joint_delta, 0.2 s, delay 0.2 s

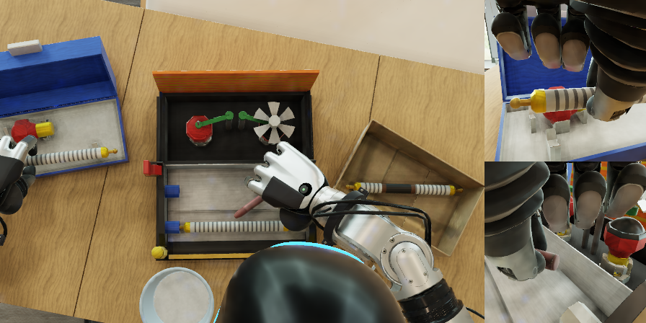R joints -49 -59 31 -11 -52 -28 26, 242 -20 85, -2 12 -99, -50 -86 -9, 9, tips -9 -94 133, -10 -115 134, 0 -89 87, 13 -92 84, 29 -94 79. L joints -7 41 -10 8 32 -1 23, 227 301 86, 29 -16 -94, 96 11 27, 13, tips -6 91 140, -7 115 143, 3 86 87, 16 91 87, 32 92 84. Camera 149 27 879, 16 0 -99, 18 -98 3

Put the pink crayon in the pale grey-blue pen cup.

R569461443282438486394491t500500500i500500500m500500500 L500500500500500500500487t500500500i500500500
